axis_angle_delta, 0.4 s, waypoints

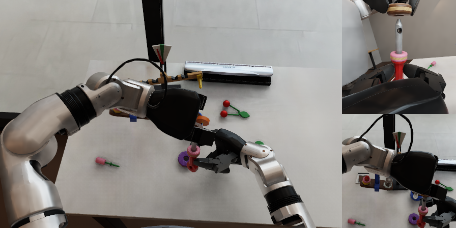R 249 -48 85, -43 90 11, 86 44 -24, 15, tips -12 67 124, -12 90 121, -48 37 56. L 274 -45 184, 15 -33 -93, -63 -76 17, 32, tips 23 65 122, 26 105 127, 51 42 48. Camera 0 -6 709, 50 1 -86, 1 -100 -1

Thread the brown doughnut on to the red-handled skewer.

right position: 0.0 0.0 0.0; rotation: 0.25 -0.62 0.74 0.1; gripper: 0.0; index: 0.0 0.0 0.0
left position: -0.4 0.1 -1.5; rotation: 0.50 -0.38 -0.77 0.4; gripper: 0.0; index: 0.0 0.0 0.0; middle: 0.0 0.0 0.0
